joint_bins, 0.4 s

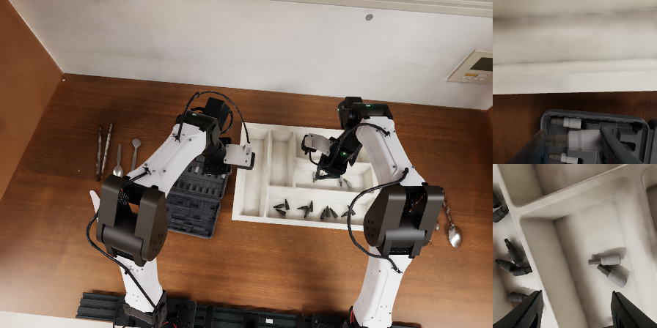R joints 6 131 115 -81 -15 -67, 414 -163 93, -14 24 -96, 93 -29 -21, 47. L joints -15 115 92 -59 14 76, 394 110 97, 6 -28 -96, -100 1 -6, 34. Camera 58 35 845, 43 3 -90, 10 -99 2

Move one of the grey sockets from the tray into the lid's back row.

122 110 91 168 156 84 126 127 143 145 114 103 137 77
